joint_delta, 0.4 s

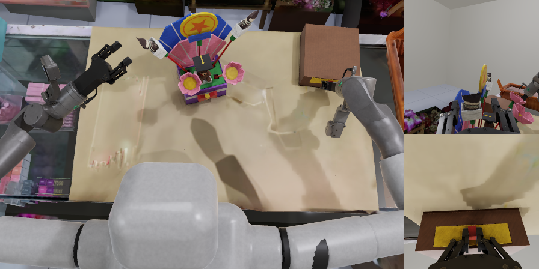R joints 50 76 -51 -98 -65 -52 40, 487 -427 50, 50 -5 -86, 9 100 0, 12. L joints -90 87 108 -116 -100 -26 -31, 445 166 292, 56 -77 29, -83 -54 16, 52. Camera 2 -45 1040, 31 1 -95, 2 -100 -1

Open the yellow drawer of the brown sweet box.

R479547496450521528498488 L500500500500500500500501
